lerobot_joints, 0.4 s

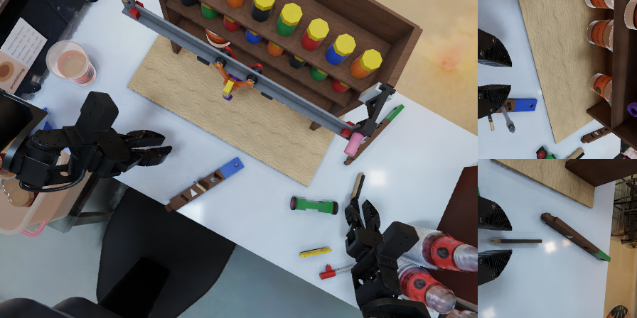R joints 30 -69 -8 -113 -70 27 -11, 441 -411 62, 70 11 -71, 16 -99 1, 24. L joints -2 59 -19 -143 102 44 44, 329 89 152, 47 -50 -73, -41 -85 32, 23. Camera 303 -47 840, 12 -4 -99, 47 -88 9
{"right_j1.pos": 29.6, "right_j2.pos": -68.5, "right_j3.pos": -8.2, "right_j4.pos": -113.2, "right_j5.pos": -69.8, "right_j6.pos": 26.7, "right_j7.pos": -11.4, "right_grip.pos": 23, "left_j1.pos": -2.1, "left_j2.pos": 59.2, "left_j3.pos": -19.5, "left_j4.pos": -142.5, "left_j5.pos": 102.2, "left_j6.pos": 44.3, "left_j7.pos": 43.9, "left_grip.pos": 22}

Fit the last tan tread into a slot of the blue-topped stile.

{"right_j1.pos": 27.2, "right_j2.pos": -67.6, "right_j3.pos": -5.6, "right_j4.pos": -111.5, "right_j5.pos": -68.9, "right_j6.pos": 25.8, "right_j7.pos": -10.4, "right_grip.pos": 24, "left_j1.pos": -2.1, "left_j2.pos": 59.2, "left_j3.pos": -19.5, "left_j4.pos": -142.5, "left_j5.pos": 102.2, "left_j6.pos": 44.3, "left_j7.pos": 43.9, "left_grip.pos": 21}
